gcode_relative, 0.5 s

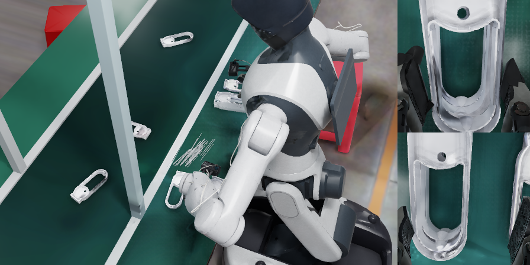R 247 -344 86, 52 14 -84, 24 -97 -1, 87. L 173 218 56, -2 -43 -90, -100 4 1, 62. Camera -171 1147 1670, 24 -58 -78, -92 -38 0

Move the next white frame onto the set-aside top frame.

T1 G91 G1 X16.5 Y-52.8 Z-4.2 A-0.4 B0.9 C-1.1 S87.8
T2 G91 G1 X3.0 Y-0.1 Z9.7 A0.0 B0.0 C0.0 S21.3
